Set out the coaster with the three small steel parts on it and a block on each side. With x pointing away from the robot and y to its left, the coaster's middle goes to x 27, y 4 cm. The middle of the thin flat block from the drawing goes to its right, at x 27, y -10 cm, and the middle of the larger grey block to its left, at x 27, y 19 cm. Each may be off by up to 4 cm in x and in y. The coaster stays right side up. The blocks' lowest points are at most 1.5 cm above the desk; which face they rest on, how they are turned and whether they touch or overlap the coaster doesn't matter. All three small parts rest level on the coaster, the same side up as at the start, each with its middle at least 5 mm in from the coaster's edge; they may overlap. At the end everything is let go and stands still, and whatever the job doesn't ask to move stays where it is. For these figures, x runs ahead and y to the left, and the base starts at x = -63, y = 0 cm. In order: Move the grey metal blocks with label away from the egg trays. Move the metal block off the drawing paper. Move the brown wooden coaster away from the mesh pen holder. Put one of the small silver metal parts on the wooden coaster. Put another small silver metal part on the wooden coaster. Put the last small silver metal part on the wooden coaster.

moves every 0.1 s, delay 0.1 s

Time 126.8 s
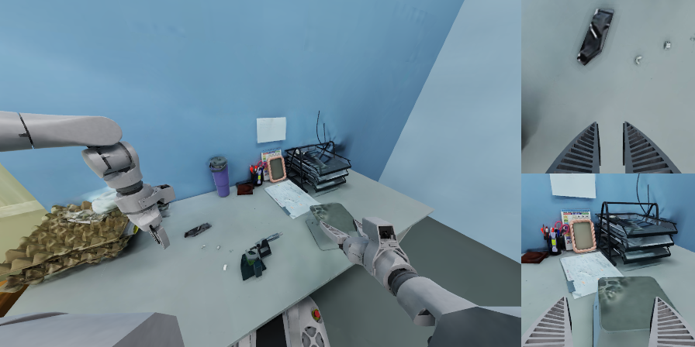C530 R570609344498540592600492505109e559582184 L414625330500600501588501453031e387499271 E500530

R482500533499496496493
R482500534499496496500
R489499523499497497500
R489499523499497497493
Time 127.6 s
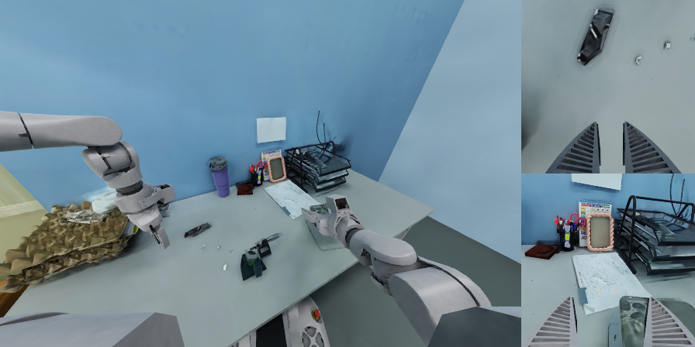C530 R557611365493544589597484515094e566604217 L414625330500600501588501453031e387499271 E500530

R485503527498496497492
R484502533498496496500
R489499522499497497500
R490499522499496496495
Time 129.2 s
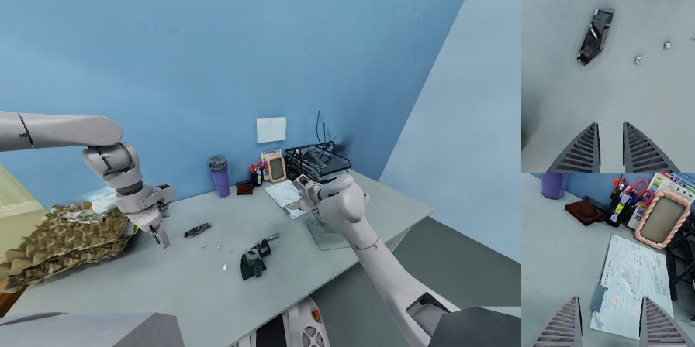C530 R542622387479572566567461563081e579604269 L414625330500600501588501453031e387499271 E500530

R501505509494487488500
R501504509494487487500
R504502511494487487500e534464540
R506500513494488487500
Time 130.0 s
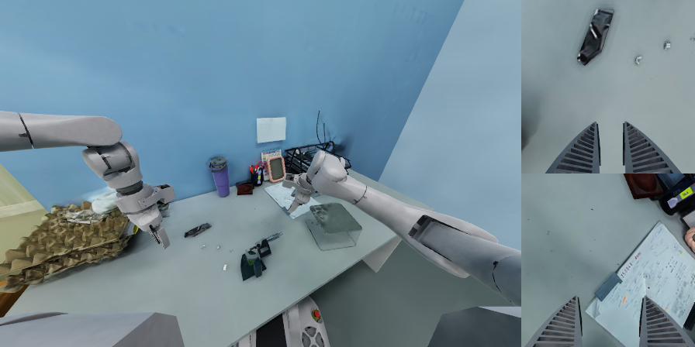C530 R539631391486590541522462590081e597580297 L414625330500600501588501453031e387499271 E500530

R500499513494487489500
R499499513494487489500
R498498513495487489500
R497498512495487489500
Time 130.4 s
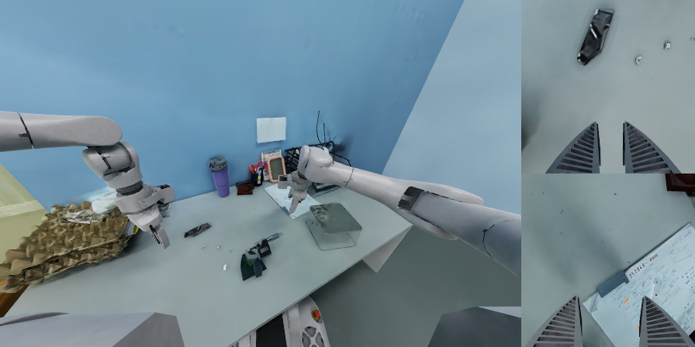C530 R539634393493595531502469595081e596570307 L414625330500600501588501453031e387499271 E500530

R496499512494486489500
R495499512494486489500
R495499512494486489500
R494499511494487490500
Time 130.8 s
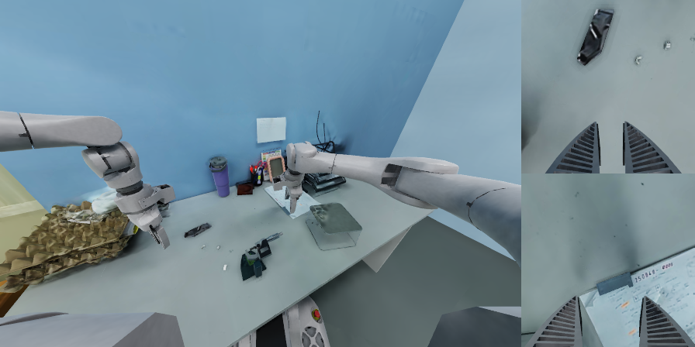C530 R539638396506598519477483596081e588557316 L414625330500600501588501453031e387499271 E500530

R494498510495488491500
R494498507497491493500
R494499505497492494500
R496501504496492494500
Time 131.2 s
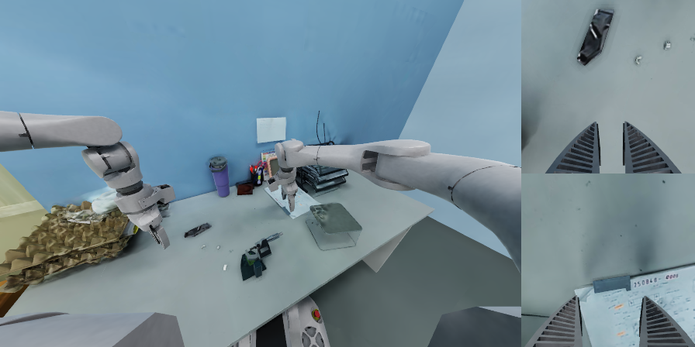C530 R537639398514598515464491593081e579551321 L414625330500600501588501453031e387499271 E500530

R496501505497492494500
R496500503498494496500
R496501501498496497500
R498502502497496496500e483491503
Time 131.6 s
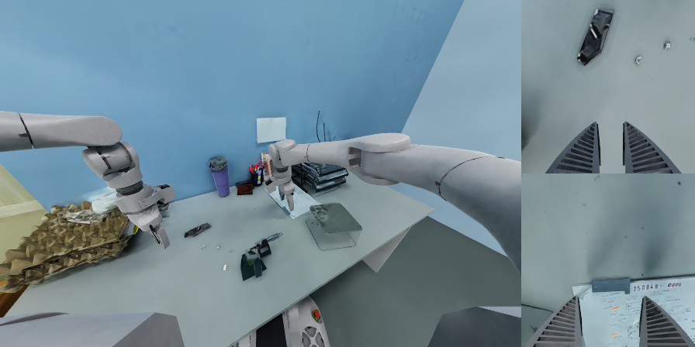C530 R537640400520597512455498590081e571547323 L414625330500600501588501453031e387499271 E500530

R498500501498497498500e488492502
R495494505
R497498501
R498499501
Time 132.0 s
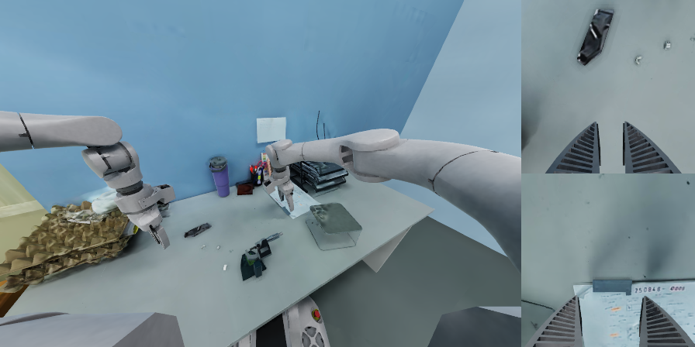C530 R537641399522597510453501589081e568546323 L414625330500600501588501453031e387499271 E500530

R498499501
R499499501
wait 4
R500505500
R500510501
R501518500
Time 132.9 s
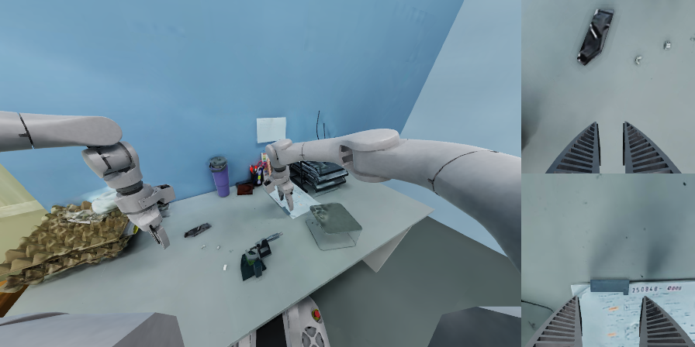C530 R536641401522597511453500588081e567546323 L414625330500600501588501453031e387499271 E500530

R502523498e493505499
R502520497e495501500
R501509500
R501504500
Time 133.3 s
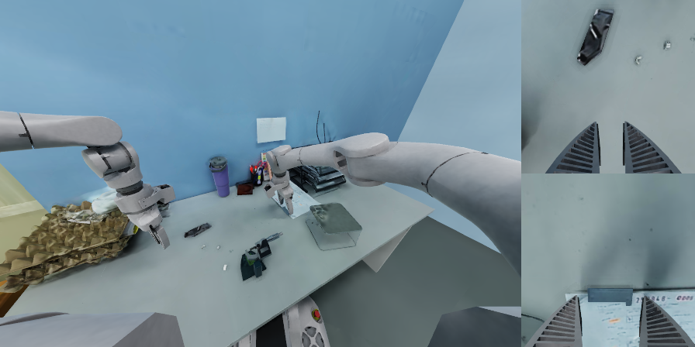C530 R536648401521597511453500588081e565548323 L414625330500600501588501453031e387499271 E500530

R502505498
R502506498
R502507497e498495501
R502507496e498494501
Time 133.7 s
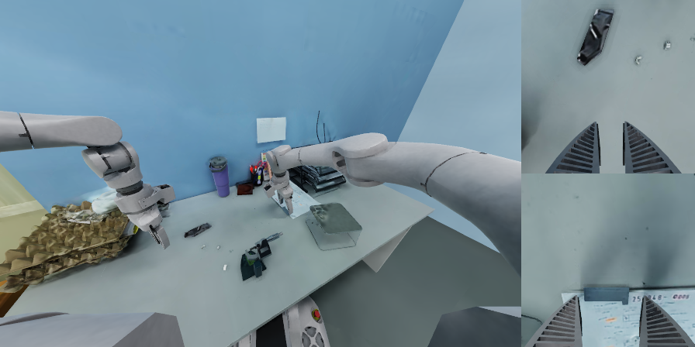C530 R537649401521597511453501588081e565548323 L414625330500600501588501453031e387499271 E500530

R500499502
hold
R502503499
R502503499500500499495
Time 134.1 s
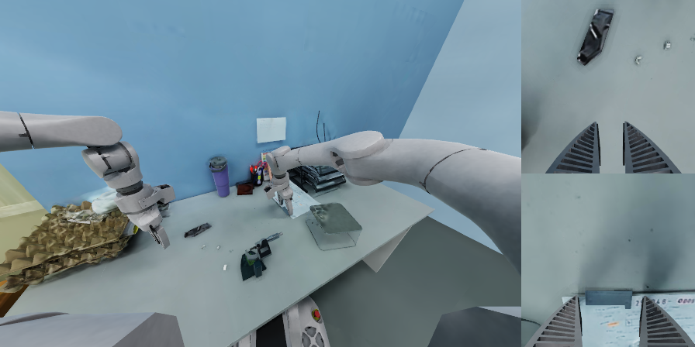C530 R536650401521597511453500588081e564547323 L414625330500600501588501453031e387499271 E500530

R502503498500500499495
R502503497499500500491
R503502498499500500491
R502502498500500500491
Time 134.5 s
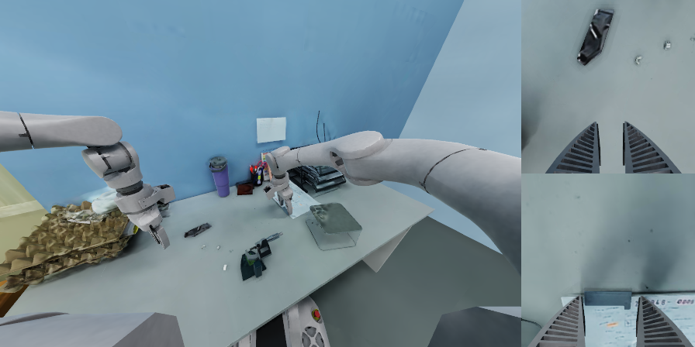C530 R536650401522597511452500588069e564547323 L414625330500600501588501453031e387499271 E500530

R501502498500500499491
R501500500500501500491e497497501
R501500500500501500491
R500499500500499500495
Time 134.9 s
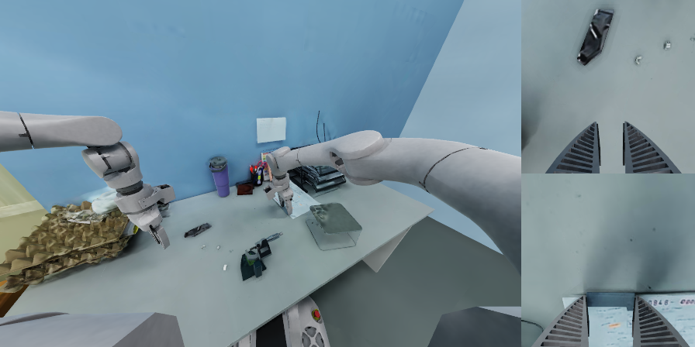C530 R537650401522597511453501588061e564546323 L414625330500600501588501453031e387499271 E500530

R500499500500499500495
R500498500500499500495
R499497500500500500506
R499492501
